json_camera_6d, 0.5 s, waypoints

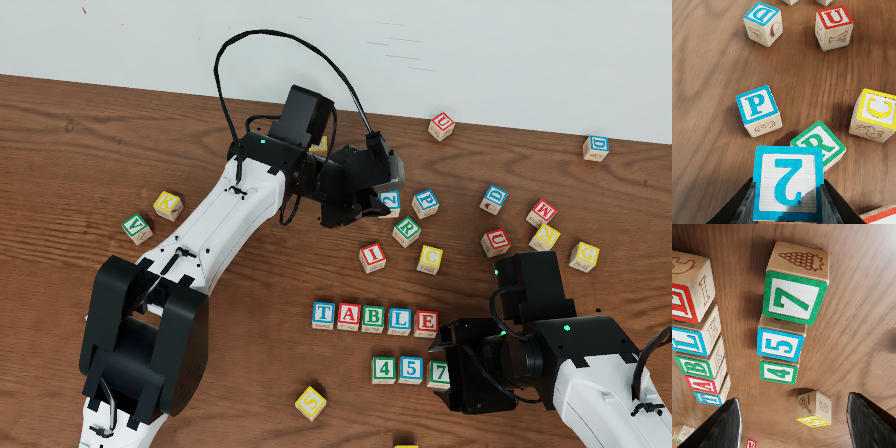R 130 181 686, -42 30 86, 8 95 -29, 49. L 66 -32 803, 76 23 61, 4 92 -40, 29. Camera 777, 3 -46 -89
{"right": {"position": [0.130, 0.181, 0.686], "rotation": [0.904, 0.052, 0.424, 0.082, 0.953, -0.291], "gripper": 0.049}, "left": {"position": [0.066, -0.032, 0.803], "rotation": [0.646, -0.330, -0.688, 0.044, 0.916, -0.398], "gripper": 0.029}}

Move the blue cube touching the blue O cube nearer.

{"right": {"position": [-0.014, 0.203, 0.670], "rotation": [0.767, -0.534, 0.356, 0.620, 0.760, -0.195], "gripper": 0.049}, "left": {"position": [-0.079, 0.066, 0.729], "rotation": [0.659, -0.266, -0.704, -0.048, 0.919, -0.392], "gripper": 0.019}}
